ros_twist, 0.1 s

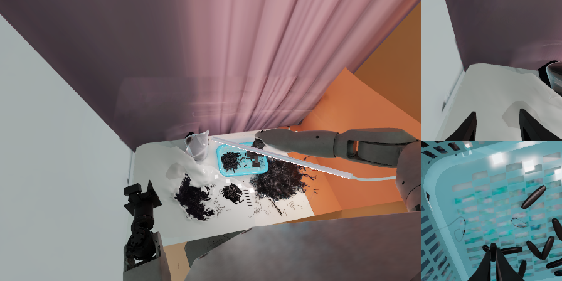R 434 -389 33, -6 4 -100, 53 85 0, 5. L 421 192 331, 92 -8 -38, -8 -100 0, 39. Base. Head -26 58. Camera 179 27 915, 47 -22 -85, -42 -91 1

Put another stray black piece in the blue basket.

right_twist: {linear: {x: 0.000, y: 0.000, z: 0.000}, angular: {x: 0.00, y: 0.00, z: 0.00}}
right_gripper: {position: 0.004}
left_twist: {linear: {x: 0.000, y: 0.000, z: 0.000}, angular: {x: 0.00, y: 0.00, z: 0.00}}
left_gripper: {position: 0.040}
cmd_vel: {linear: {x: 0.000, y: 0.000}, angular: {z: 0.00}}
head: {pan: 0.00, tilt: 0.00}
